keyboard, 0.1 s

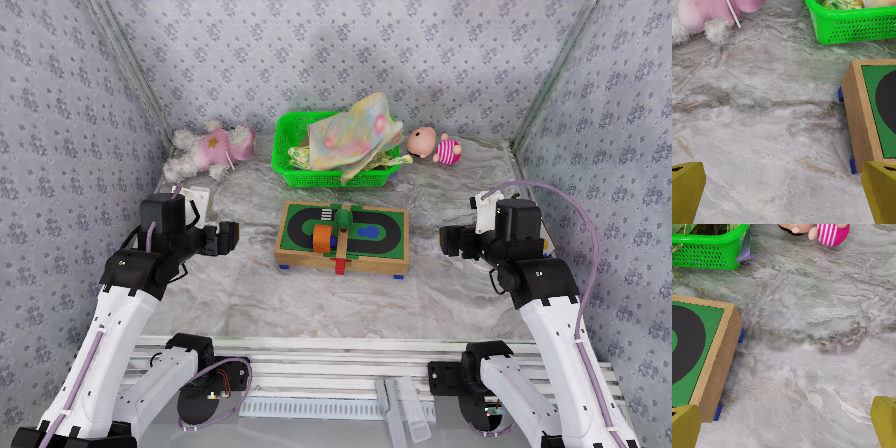R 274 643 417, -7 64 77, 99 -1 10, 84. L -273 644 430, 9 65 75, 99 0 -12, 81. Camera 869, -1 83 56, 100 1 0

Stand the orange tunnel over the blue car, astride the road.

esc
